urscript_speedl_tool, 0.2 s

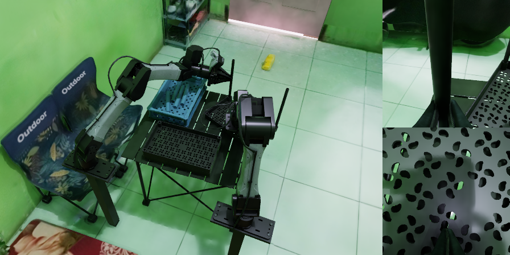R 195 1011 896, 2 86 51, 100 -1 -4, 0. L 167 884 1067, 97 21 -11, -11 3 -99, 11. Camera 1034, 0 75 66, 100 0 0

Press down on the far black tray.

speedl(in_tool([-0.001, -0.002, 0.003, -0.01, 0.01, -0.01]), a=5) # right
rq_move(255) # right
speedl(in_tool([-0.006, -0.002, -0.002, -0.01, 0.00, -0.01]), a=5) # left
rq_move(255) # left
